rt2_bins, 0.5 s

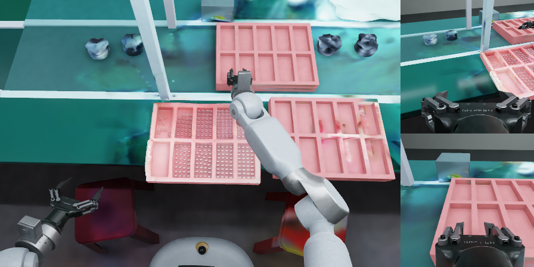R 790 -128 78, 85 1 -53, 1 -100 0, 40. L 308 348 181, 80 -20 -56, -25 -97 -2, 102. Camera 141 -18 1024, 37 3 -93, 3 -100 -2

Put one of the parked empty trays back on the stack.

0 128 128 127 128 128 128 154 128 128 128 128 128 128 0
